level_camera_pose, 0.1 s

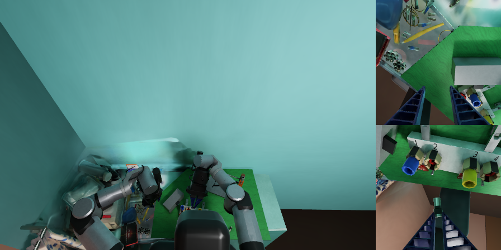R 14 1062 395, -26 80 -54, 96 25 -9, 12. L -206 1045 409, -3 100 2, 65 0 76, 39. Camera 1267, -1 71 71, 100 2 0
R503766349474580446596525491012 L449761352497600502565500576039

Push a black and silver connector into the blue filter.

R503765349476579444597524492000 L448761352497600502565500576040
